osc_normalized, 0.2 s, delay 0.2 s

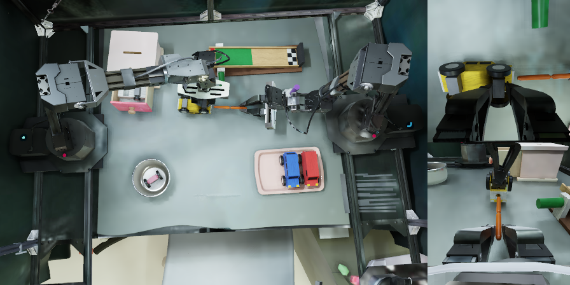R 77 -90 37, 10 94 -34, 100 -10 1, 7. L 90 36 67, -5 -2 -100, -14 -99 2, 16. Camera -213 25 1029, 18 -1 -98, -6 -100 0

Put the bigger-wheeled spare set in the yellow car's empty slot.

[0.000, 0.000, 0.000, 0.000, 0.000, 0.000, 1.00, -0.001, -0.006, 0.008, 0.000, 0.000, 0.000, 1.00]
